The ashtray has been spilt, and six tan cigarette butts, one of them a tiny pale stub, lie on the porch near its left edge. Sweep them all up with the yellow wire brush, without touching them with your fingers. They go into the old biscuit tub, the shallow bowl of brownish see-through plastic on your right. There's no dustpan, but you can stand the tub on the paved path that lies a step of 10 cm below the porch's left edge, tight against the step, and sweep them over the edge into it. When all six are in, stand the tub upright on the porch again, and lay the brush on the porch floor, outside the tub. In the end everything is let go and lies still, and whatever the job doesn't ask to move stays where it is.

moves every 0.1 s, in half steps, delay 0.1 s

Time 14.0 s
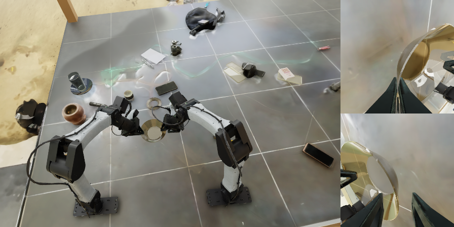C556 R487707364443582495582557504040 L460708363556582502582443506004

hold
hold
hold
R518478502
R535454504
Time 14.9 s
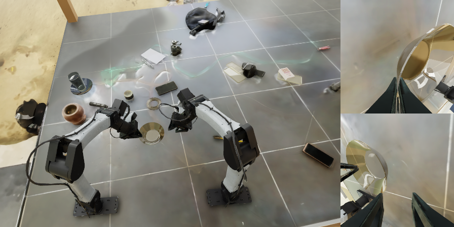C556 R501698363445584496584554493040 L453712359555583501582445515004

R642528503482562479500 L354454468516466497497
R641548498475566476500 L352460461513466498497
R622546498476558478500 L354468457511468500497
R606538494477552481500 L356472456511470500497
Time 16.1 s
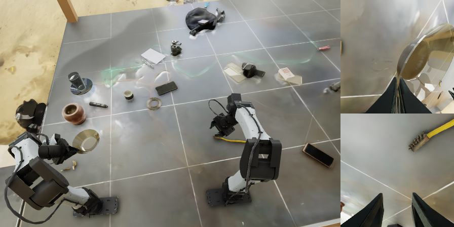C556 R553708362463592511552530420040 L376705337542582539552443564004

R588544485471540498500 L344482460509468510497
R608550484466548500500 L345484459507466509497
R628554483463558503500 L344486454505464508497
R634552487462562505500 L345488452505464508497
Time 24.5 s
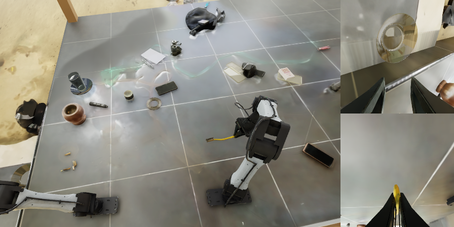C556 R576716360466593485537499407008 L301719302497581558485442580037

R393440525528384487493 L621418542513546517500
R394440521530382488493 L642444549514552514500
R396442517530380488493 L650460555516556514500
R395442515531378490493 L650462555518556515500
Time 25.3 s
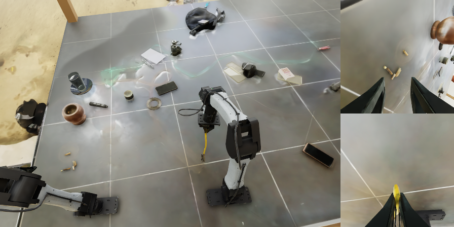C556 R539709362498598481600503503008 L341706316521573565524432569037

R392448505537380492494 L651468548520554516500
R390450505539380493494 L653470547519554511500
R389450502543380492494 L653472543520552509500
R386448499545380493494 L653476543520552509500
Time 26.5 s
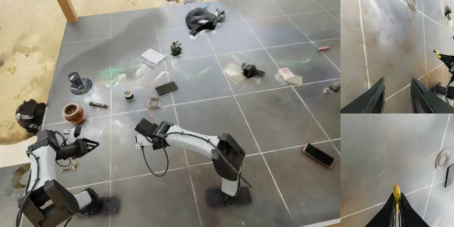C556 R474704354481585549468448579008 L415694343563564544572431496037

R411470457562416488494 L631490516498532493500
R421472459559426490494 L619494513497528497500
R438472465552442491494 L595496513496522501500
R448474468547452494494 L577498515497518503500
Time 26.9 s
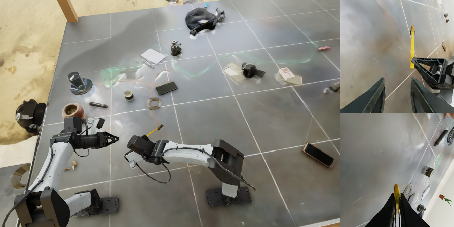C556 R457704347458569559442430541008 L437692347573561530568430478037

R460476475537464497494 L553492517501512504500
R470482478529472496494 L541490515502510505500
R483486488518484496494 L520492509503504503500
R492486493512492496494 L507494505
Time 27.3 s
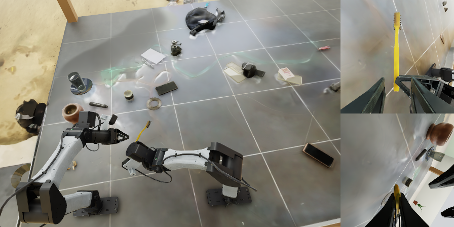C556 R450702343448559561437425519008 L446692350575562524567430473037

R497490497507496498494 L499496502
R497490497 L500496500
R497490497 L500496500
R497488497 L498496499
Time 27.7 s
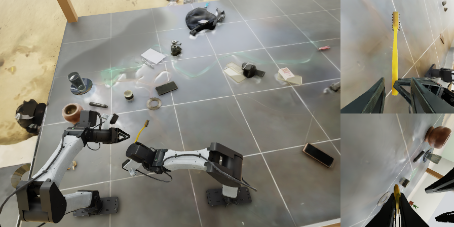C556 R450702343448559561435425516008 L446692350574562524567430474037

R497490497 L498496499
R498490499 L498494499
R498490499 L501494498
R500492500 L501494498
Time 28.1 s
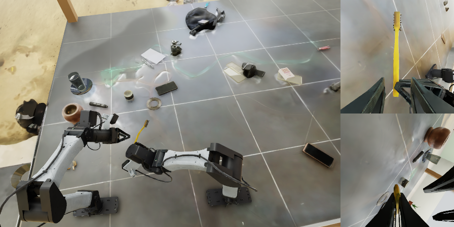C556 R450702343447559562435425516008 L446692350574563525567431474037

R500492500 L501494498
R500492500 L500496500
R500492500
R500492500
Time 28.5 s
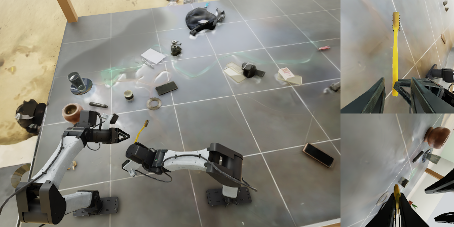C556 R450702343447558562435425516008 L446691350574563525568431473037

R500492500
R500492500
R500494500
R500494500
R500496500
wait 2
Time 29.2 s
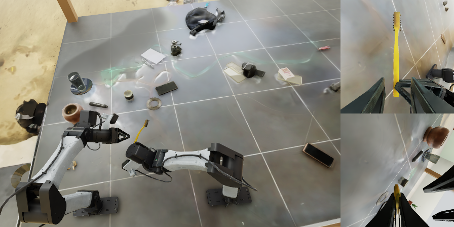C556 R450701343447558562436425516008 L446691350574563525568431473037

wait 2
L517516506500502500500
L533530514502504501500
L548552515
L547580511485502501500
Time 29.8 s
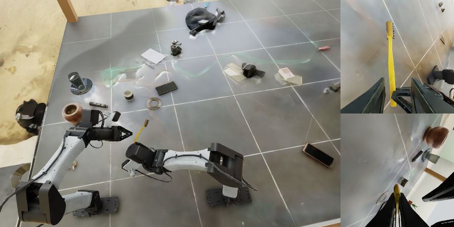C556 R450701343447558562436425516008 L451689354575559529566434463037

L538588505478498503500
L527580501480498503500
L512560496482496504500
L502548490483496505500
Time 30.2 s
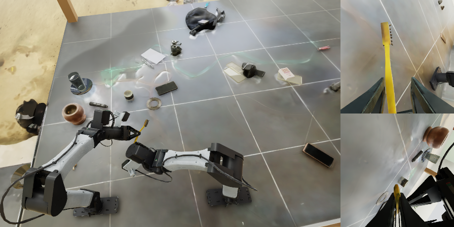C556 R450701343447558562436425516008 L457697357576559527565433463037

L496540488484496503500
L496538488486496503500
L496538488486498503500
L496538488486498503500
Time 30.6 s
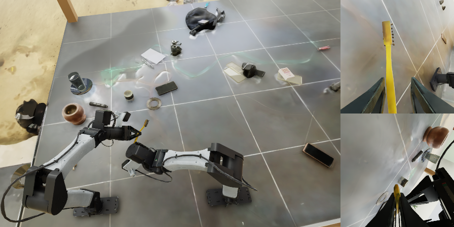C556 R450701343447558562436425516008 L457697357576560527565433465037

L497530490489498502500
L498520493493498502500
L499508497
hold
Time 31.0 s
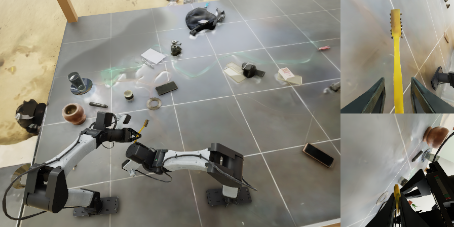C556 R450701343447558562436425516008 L457702355575562524567432469037

hold
hold
L500500500500500500463
L500500500500500500463
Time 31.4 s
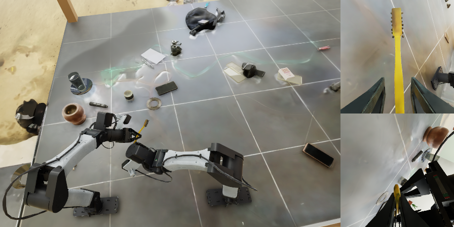C556 R450701343447558562436425516008 L457702355575562524567432469025

L500500500500500500487
L497502503501500503490
L497502503501500503490
L497502503501500503490
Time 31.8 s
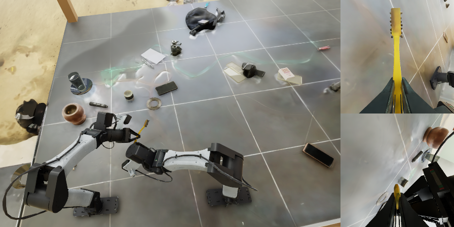C556 R450701343447558562436425515007 L457701355575562523566431469010

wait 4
R499498502500502500524
R499498502500502500524
R499498502500500500516
L504488499
L505486498
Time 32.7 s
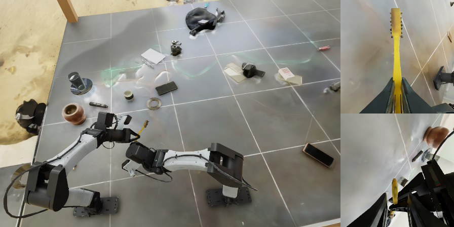C556 R450701343447558562436425516030 L457703356573564524568434469010

L505486498
L504486499
L504488499
R510486484 L504488499
R524472470 L504488499
R553452453 L502490501
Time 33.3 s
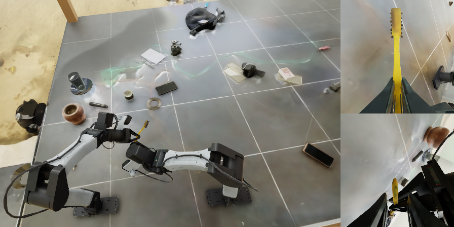C556 R451699342447558562435425515030 L457703355574563523567433469010

R580444444 L501490503
R610458468 L475502487502494507491
R624470494 L451516471499488515491
R624488511499506497500 L411536446499480527491
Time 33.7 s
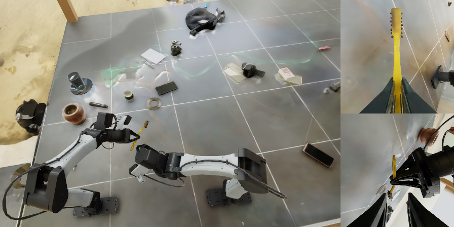C556 R464688334444556561437423513030 L456701354574563524567433469010

R615498518498504495500 L377566430494472540491
R593506513496500492500 L358582421493468549491
R578512507496496492500 L354584421495470554491
R557518502496494492500 L351584418495470556491
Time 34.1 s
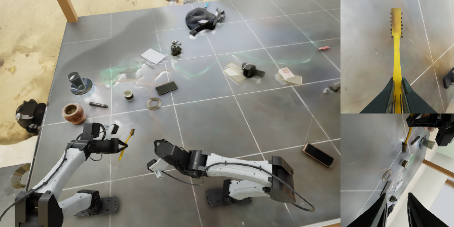C556 R484681338446554565440422515030 L436707341556576533582445485010

R547522500495494492500 L350584416492472557491
R525528496495494492500 L349584413492474557491
R512532496495494492500 L352584410490476558491
R504534495495494492500 L362578412487482553491
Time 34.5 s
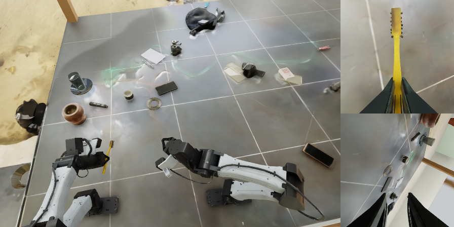C556 R489680338446554564440422514030 L412716328528587541594467505010

R503534497495496492500 L372572413485486546491
R501530496495496492500 L390558422485498531491
R503530497495498492500 L408546430485510518491
R501526498496498494500 L436534447488520510491
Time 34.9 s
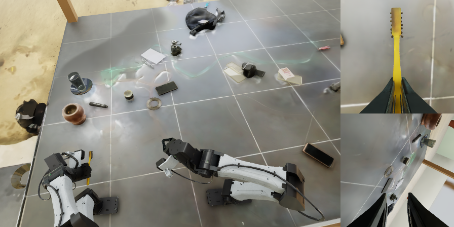C556 R490681338446555563438422514030 L392722319506591541597484520010

R501522498496498494500 L459526462492524504491
R500514500 L479512482499522504491
R498506499 L492504493501516503491
R498504499 L499502497499512502491
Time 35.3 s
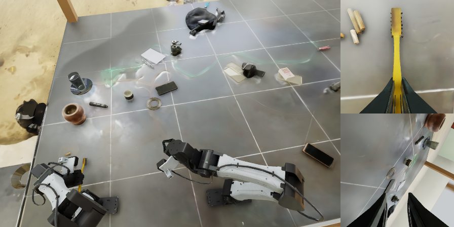C556 R490684338446557562437424515030 L386726313507593537598486515010

L499504497498506499491
L499504497
L501506496
L499504496
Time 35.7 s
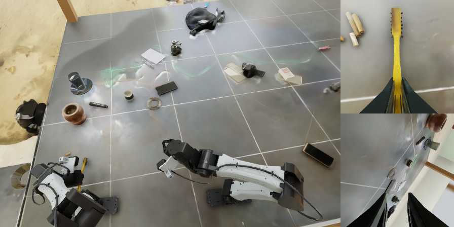C556 R490684338447558562436425515030 L386726313508593537598487512010

hold
hold
hold
hold
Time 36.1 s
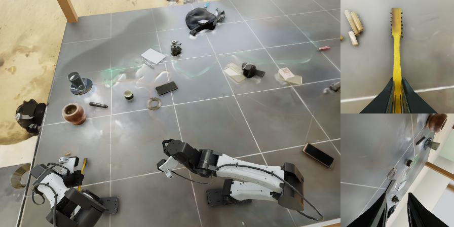C556 R490684338447558562436425515030 L385726313508593537598487511010

hold
L485506505502496501491
L469510510502492501491
L456516510502490501491
L453516506502490501491
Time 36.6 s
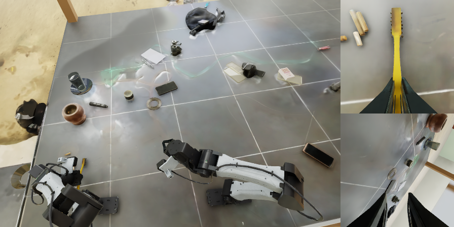C556 R490684338447558562436425515030 L382727313508593537598486514010

L449510501
L447506494
L445506488501502503491
L445506488501506504491
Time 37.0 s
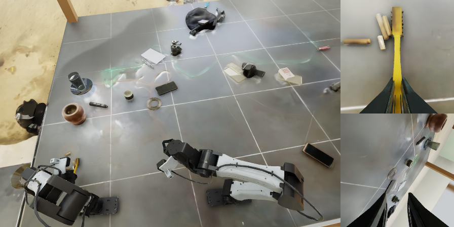C556 R490684338447558562436425515030 L373729313508592538597484519010

L438504488500506506490
L434504489500508506490
L430504487500506506491
L430506487499508504491
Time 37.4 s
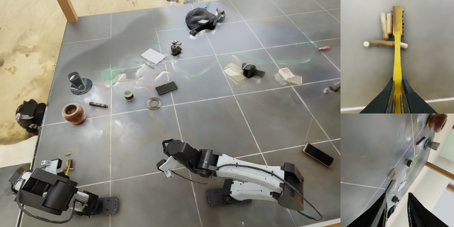C556 R490684338447558562436425515030 L362729311508592539597484518010

L430506487499506504491
L428506487499506504491
L430508483
L428508482
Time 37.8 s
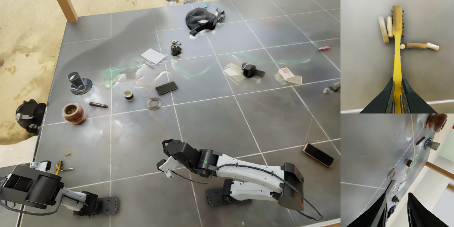C556 R490684338447558562436425515030 L349729309506592539598487517010

L428508482
L428508482
L429510485
L429510485
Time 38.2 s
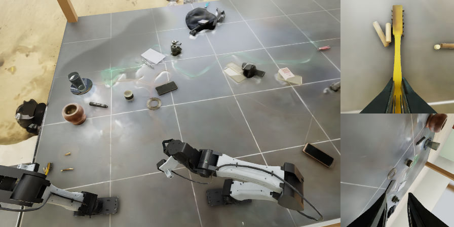C556 R490684338447558562436425515030 L337730307506592539598487516010

L441510487
L451510489
L471502492
L482496496
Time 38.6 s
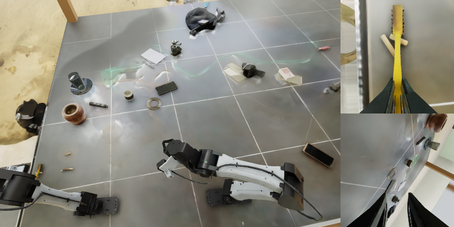C556 R490684338447558562436425515030 L325730306506592540598488515010

L495498496
L499504497
L506510496
L506510496
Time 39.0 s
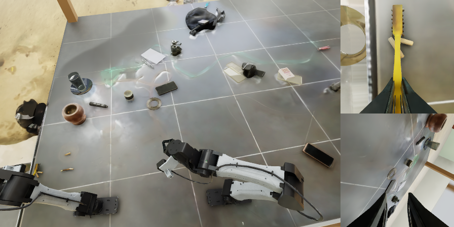C556 R490684338447558562436425515030 L324728306505592539598488515010

L506510496
L505510498
L503508497
L503506497
L503504499
L503504499
L503504499
L503504499
L503504499
L503504499
L503504499
L503502499
hold
L503502499
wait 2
L503480499
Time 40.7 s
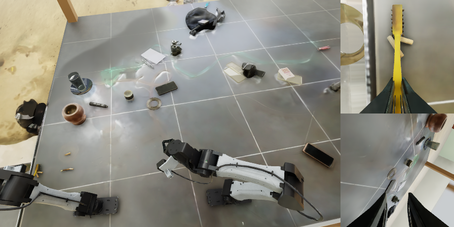C556 R490684338447558562436425515030 L324729306506592539598487515010

L503460499
L501460479497520503491
L494460464498540510491
L505484451500552513491
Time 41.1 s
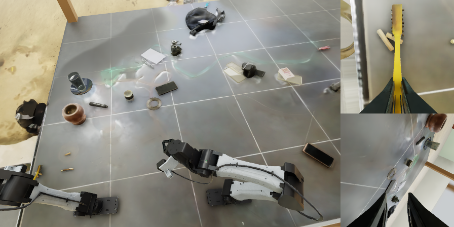C556 R490684338447558562436425515030 L328726303514593535598481511010

L518510445502558513491
L530532451502544511491
L544548461504528508491
L531540479505516504491
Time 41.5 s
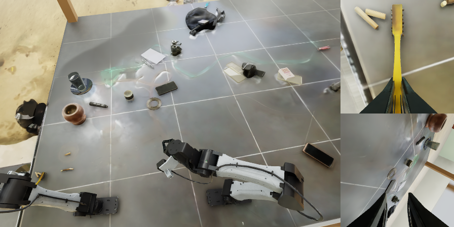C556 R490684338447558562436425515030 L332730294518593531598485488010

L513522494503510503490
L491512501499508502490
L476512508
L457510512
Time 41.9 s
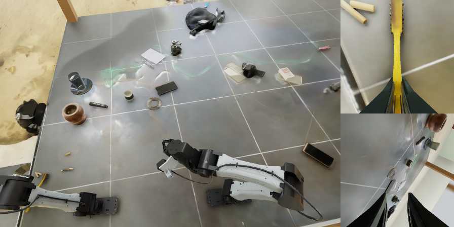C556 R490684338447558562436425515030 L332731293519593532598486484010

L444506514
L443502516
L446498514
L450498514
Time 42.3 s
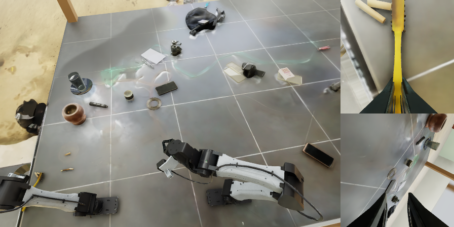C556 R490684338447558562436425515030 L324733295520593531597485482010

L453498513501496504490
L463486514501496504490
L474476514
L480476514
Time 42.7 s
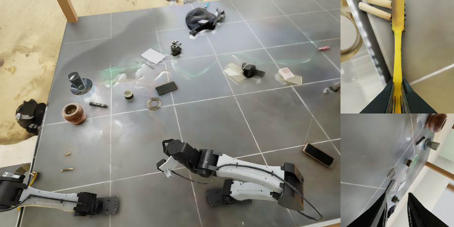C556 R490684338447558562436425515030 L320732295520594529597485483010

L483480513504496506490
L488486515505496504490
L491488514505496504490
L491488514505498504490
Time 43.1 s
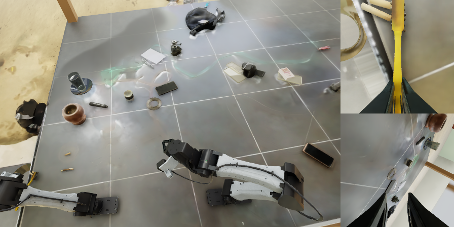C556 R490684338447558562436425515030 L319731295519594528597485483010

L491488514505498504490
L491488514505498504490
L491490512505498504490
L495492509506498502490
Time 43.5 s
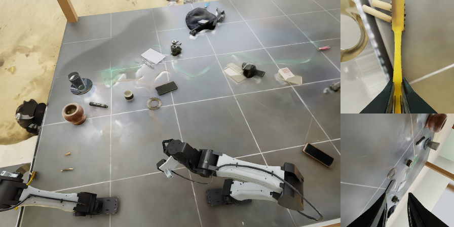C556 R490684338447558562436425515030 L318731296519594529598485484010

L495492507
L497494503
L497496501
hold
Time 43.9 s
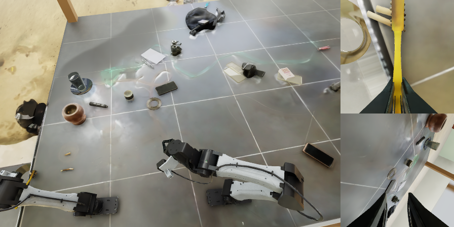C556 R490684338447558562436425515030 L318730297518593531598486484010

hold
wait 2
L499478497
L501456498
L508460495484504503490
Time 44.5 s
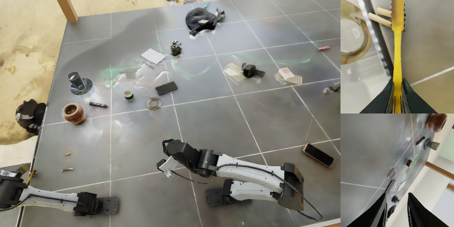C556 R490684338447558562436425515030 L318728297520593531598485484010

L517470489471506509491
L537500479469506508491
L559530472475504506491
L562544471482502498491
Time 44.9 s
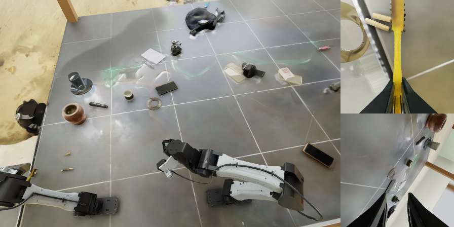C556 R490684338447558562436425515030 L321727297515597521598489482010

L559540477488500493491
L519520488491500497491
L489504494494500500491
L469504497494500500491
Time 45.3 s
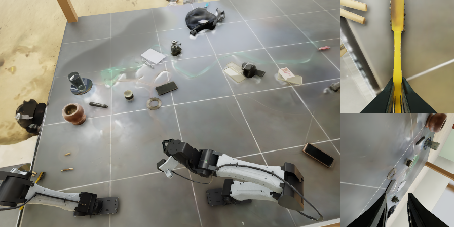C556 R490684338447558562436425515030 L325731295516597518598487482010

L454506498494500500490
L458516499494498494490
L460520500492500493490
L461520501494500494490
